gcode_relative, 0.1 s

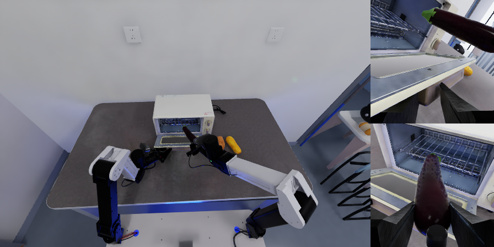R 378 -65 173, 79 40 -47, 46 -89 0, 39. L 385 81 91, 54 -84 -6, -72 -50 49, 23. Camera -83 3 848, 66 -2 -75, -4 -100 0

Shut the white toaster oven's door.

T1 G91 G1 X14.5 Y7.8 Z-6.1 A0.0 B0.0 C0.0 S0.0
T2 G91 G1 X-0.3 Y0.0 Z-0.3 A0.0 B0.0 C0.0 S16.5
